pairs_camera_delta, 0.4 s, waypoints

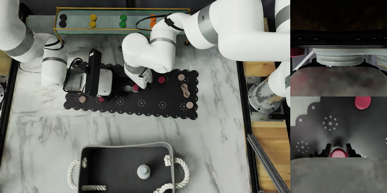R -26 -46 1014, 0 34 94, 72 66 -24, 27. L -75 -37 1027, 94 13 31, 2 -94 34, 47. Camera 978, -1 -34 -94

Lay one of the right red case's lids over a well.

R: position x=-3 y=+1 z=+7 rotation rx=+0.0 ry=+0.0 rz=-0.1 grip=-4 | L: grip=-1
